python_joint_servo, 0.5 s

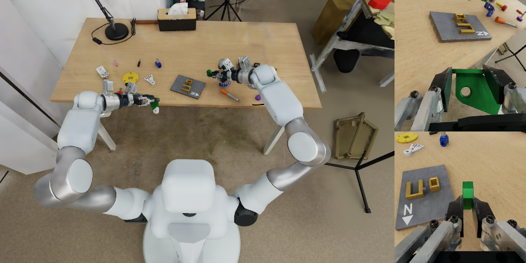R joints -89 -58 56 80 125 -19 -39, 634 -94 78, 52 69 -50, 80 -61 -1, 12. L joints 62 69 -16 -101 -145 21 60, 485 177 72, 48 -72 -50, -64 -68 36, 40. Camera -131 -18 877, 48 -1 -88, 0 -100 1
right.servo_j([-1.547, -1.008, 0.982, 1.402, 2.177, -0.327, -0.679])
right.gripper.move(0.012)
left.servo_j([1.079, 1.200, -0.281, -1.766, -2.524, 0.367, 1.044])
left.gripper.move(0.040)

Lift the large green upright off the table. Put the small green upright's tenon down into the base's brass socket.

right.servo_j([-1.647, -1.109, 1.061, 1.290, 2.165, -0.297, -0.804])
right.gripper.move(0.000)
left.gripper.move(0.028)
